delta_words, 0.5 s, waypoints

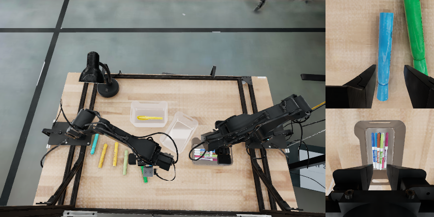R 248 856 225, 0 100 0, -5 0 -100, 24. L -60 982 185, -1 100 1, -100 -1 -2, 29. Camera 1023, 0 90 43, 100 -1 0

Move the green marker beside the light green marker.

R right 0 tipaway 0 open 1 L left 31 up 11 near 38 ccw 14 close 1
